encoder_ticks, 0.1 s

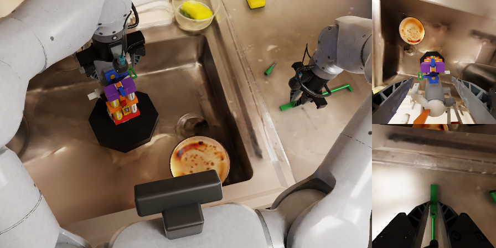R joints 36 -48 -93 -78 54 -27 46, 383 -385 168, -4 26 -97, 99 15 0, 14. L joints -52 -81 54 -83 -42 -35 -65, 446 74 384, 5 4 -100, -25 97 3, 80. Camera -71 19 1115, 43 -9 -90, -21 -98 0
2458,1505,993,1155,2659,1745,2573,14,1462,1127,2661,1099,1575,1649,1312,80

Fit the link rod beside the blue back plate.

2505,1505,981,1144,2668,1747,2603,0,1462,1127,2661,1099,1575,1649,1312,81
